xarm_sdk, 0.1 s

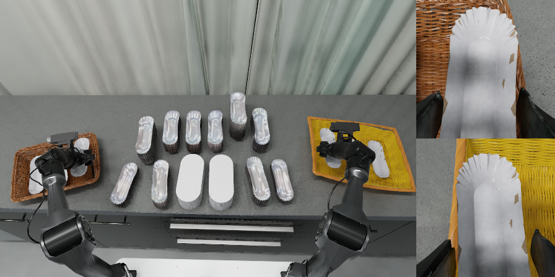R 420 -450 128, 58 -3 -82, -6 -100 0, 63. L 398 472 113, 56 11 -82, 17 -99 -2, 63. Camera -106 -21 986, 56 2 -83, 0 -100 -2
right.set_servo_cartesian([420.1, -450.4, 128.1, 180.0, -35.3, -3.3])
right.set_gripper_position(544)
left.set_servo_cartesian([397.7, 472.2, 112.8, -178.8, -34.5, 9.1])
left.set_gripper_position(550)

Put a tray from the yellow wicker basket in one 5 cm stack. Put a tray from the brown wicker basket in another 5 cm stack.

right.set_servo_cartesian([395.7, -418.8, 139.7, 179.2, -34.4, -1.1])
right.set_gripper_position(494)
left.set_servo_cartesian([375.9, 443.0, 124.5, -180.0, -34.4, 5.1])
left.set_gripper_position(499)
